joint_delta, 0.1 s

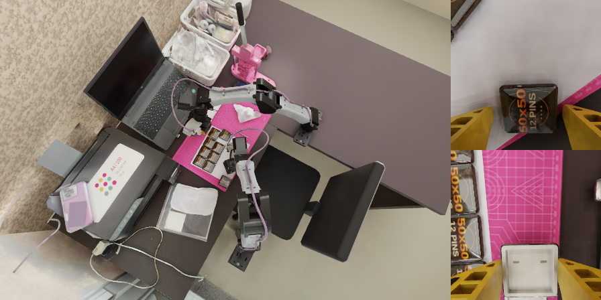R joints 26 145 128 -63 -18 -63, 455 -32 38, 2 35 -94, 100 1 2, 48. L joints -55 108 63 -36 -3 -16, 212 23 15, 14 -10 -99, -63 -78 -1, 67. Camera 145 247 1147, 13 -22 -97, -87 -49 0

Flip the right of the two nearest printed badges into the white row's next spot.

R499524497504502504490 L498507507505501494499
